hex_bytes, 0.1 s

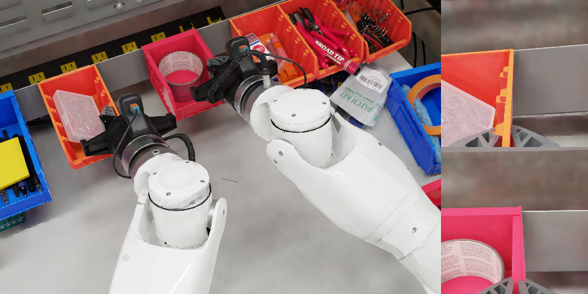R -12 694 661, -42 38 83, 90 2 44, 2. L -179 708 572, -44 33 83, 89 10 44, 3. Camera 845, 0 82 57, 100 0 0

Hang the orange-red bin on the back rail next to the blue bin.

8037FE803800800800FFF800800800800800800FFF
